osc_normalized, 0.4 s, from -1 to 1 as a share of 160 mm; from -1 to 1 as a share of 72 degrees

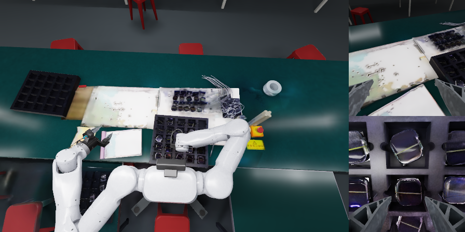R 204 -53 78, 0 0 -100, -3 -100 0, 44. L 247 403 316, 75 -32 -59, -37 -93 3, 83. Camera 41 -3 1231, 33 0 -94, 4 -100 1

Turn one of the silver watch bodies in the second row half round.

[-0.033, 0.000, -0.083, 0.002, 0.003, 0.043, -0.06, 0.000, 0.000, 0.000, 0.000, 0.000, 0.000, -1.00]
